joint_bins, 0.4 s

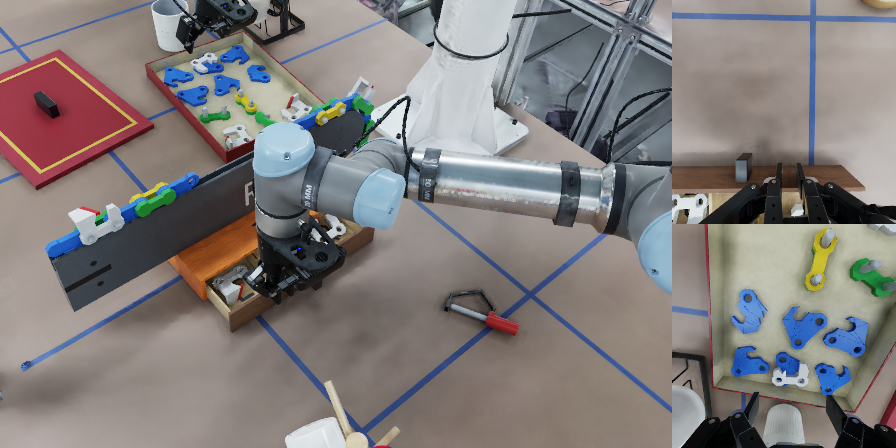R joints 26 -101 124 -88 100 -29, 289 -480 70, 3 -32 -95, 99 10 0, 88. L joints -41 -135 -74 -99 -117 210, 560 146 48, 1 0 -100, 100 0 1, 22. Camera 936 621 904, -47 -46 -75, -75 66 7

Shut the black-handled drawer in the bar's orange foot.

128 128 128 128 128 128 255 130 120 134 128 130 126 66
